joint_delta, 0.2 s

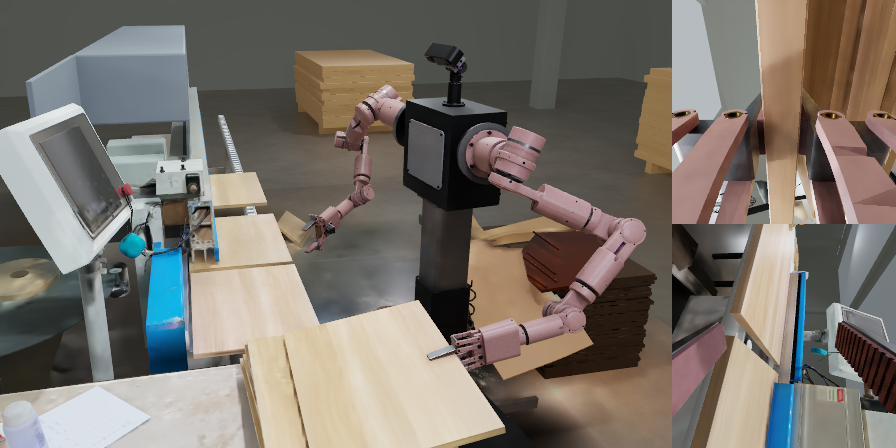R joints -117 46 47 -107 -121 37 57, 328 -307 101, 78 60 -18, 14 11 98, 80. L joints -27 -80 79 -106 -11 -36 74, 322 620 168, 97 -13 -18, -18 3 -98, 16. Camera 935 1679 923, -32 -88 -34, -94 34 0

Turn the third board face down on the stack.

R500500500500500500500501 L524520477461491540477484
